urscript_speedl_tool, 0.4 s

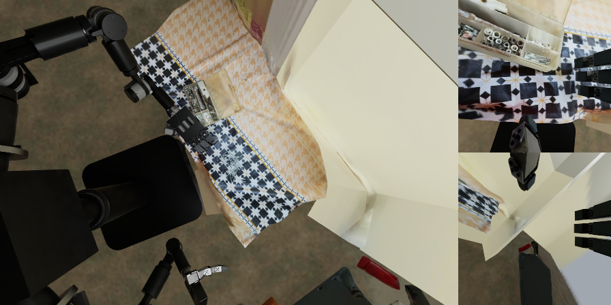R -2 1005 -467, 86 39 34, -38 3 93, 114, tips -112 -40 144, -161 -174 131, -136 -196 131, -109 -214 123. L -188 1177 144, -10 97 23, 97 14 -17, 114, tips -112 42 144, -158 169 120, -133 191 123, -106 212 122. Camera 1200, 0 100 4, 100 0 0

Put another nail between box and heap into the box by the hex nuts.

speedl(in_tool([0.000, 0.000, 0.000, 0.00, 0.00, 0.00]), a=5) # right
rq_move(0) # right
set_thumb([0.000, 0.000, 0.000]) # right
set_index([0.000, 0.000, 0.000]) # right
set_middle([0.000, 0.000, 0.000]) # right
set_ring([0.000, 0.000, 0.000]) # right
speedl(in_tool([-0.050, 0.008, -0.013, 0.06, -0.05, -0.33]), a=5) # left
rq_move(0) # left
set_thumb([0.000, 0.000, 0.000]) # left
set_index([0.000, 0.000, 0.000]) # left
set_middle([0.000, 0.000, 0.000]) # left
set_ring([0.000, 0.000, 0.000]) # left
